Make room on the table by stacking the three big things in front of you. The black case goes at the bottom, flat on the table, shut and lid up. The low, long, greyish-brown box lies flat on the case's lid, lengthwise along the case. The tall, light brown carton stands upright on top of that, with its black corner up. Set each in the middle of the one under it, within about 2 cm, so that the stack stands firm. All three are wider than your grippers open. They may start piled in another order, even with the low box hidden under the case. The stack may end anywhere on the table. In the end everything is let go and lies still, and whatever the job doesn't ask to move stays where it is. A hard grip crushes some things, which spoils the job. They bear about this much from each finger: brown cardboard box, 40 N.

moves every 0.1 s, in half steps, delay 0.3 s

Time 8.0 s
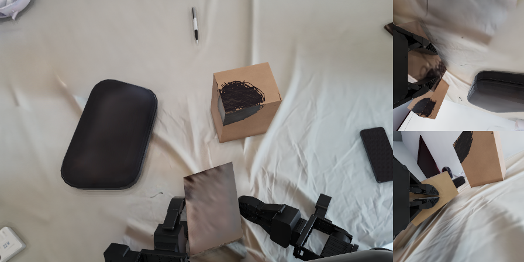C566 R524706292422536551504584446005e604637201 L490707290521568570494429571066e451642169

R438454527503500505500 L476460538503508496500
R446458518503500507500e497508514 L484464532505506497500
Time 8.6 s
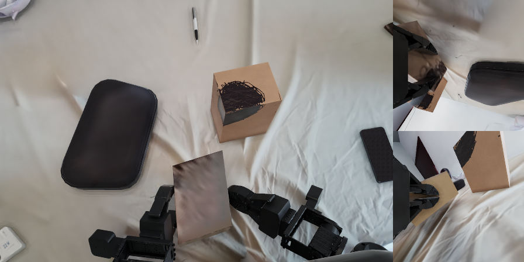C566 R517701298423536553503584446005e601639202 L484702296524568569495430571066e445643173

R434448528503504505500e482516521 L471456545502512498500
R434448526501504504500e489516526 L471458543502512498500
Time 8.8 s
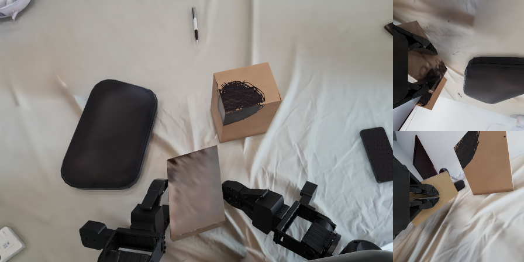C566 R513698302425537554502584446005e599640203 L479699300526568568497430571066e440643176

R430450523501502504500 L469460545502512498500
R428450525503502505500 L467464545502512498500
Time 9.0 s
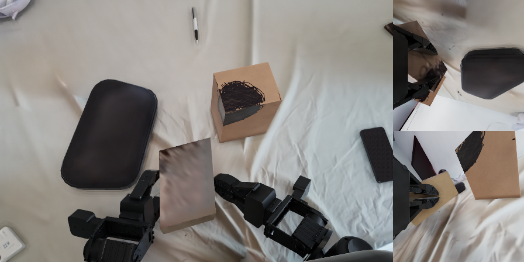C566 R508694305426537557501584446005e596642204 L475695304527568568499430571066e437643180

R430452525503504505500e470518531 L467464545502512498500
R430456527503504505500e476520540 L467470545500512498500
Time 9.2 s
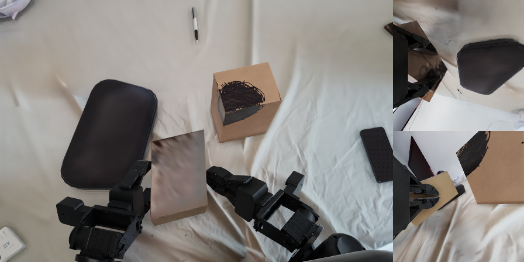C566 R504691309428537559499584446005e595643206 L470691308529568567501430571066e432643184

R426460527503502505500 L465474546500512498500
R425464529501502504500 L465478546500512498500
